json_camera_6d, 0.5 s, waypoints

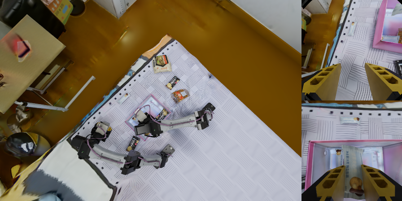R -56 115 944, -35 -27 89, 68 -73 5, 30. L -306 174 896, 17 -48 86, 88 47 9, 54. Camera 1085, 0 -12 -99
{"right": {"position": [-0.056, 0.115, 0.944], "rotation": [-0.641, -0.626, -0.444, 0.681, -0.731, 0.048], "gripper": 0.030}, "left": {"position": [-0.306, 0.174, 0.896], "rotation": [0.449, -0.742, -0.498, 0.878, 0.470, 0.092], "gripper": 0.054}}

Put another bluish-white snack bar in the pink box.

{"right": {"position": [-0.068, 0.122, 1.019], "rotation": [-0.620, -0.638, -0.457, 0.685, -0.724, 0.082], "gripper": 0.027}, "left": {"position": [-0.306, 0.174, 0.896], "rotation": [0.449, -0.742, -0.498, 0.878, 0.470, 0.092], "gripper": 0.054}}
